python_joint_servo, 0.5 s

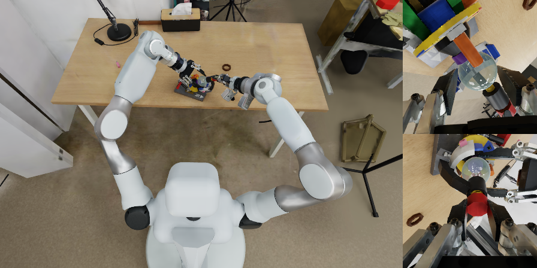R joints -68 -61 49 96 21 35 -5, 562 -86 136, 65 60 -46, -12 68 72, 24. L joints 109 74 -85 -45 102 22 -83, 587 -27 92, 5 -67 -74, 64 -55 54, 50. Camera -131 -18 877, 48 -1 -88, 0 -100 1
right.servo_j([-1.182, -1.060, 0.849, 1.674, 0.365, 0.610, -0.096])
right.gripper.move(0.024)
left.servo_j([1.899, 1.297, -1.483, -0.793, 1.783, 0.382, -1.442])
left.gripper.move(0.050)

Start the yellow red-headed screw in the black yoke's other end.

right.servo_j([-1.188, -1.131, 0.879, 1.604, 0.840, 0.539, -0.479])
right.gripper.move(0.013)
left.gripper.move(0.037)
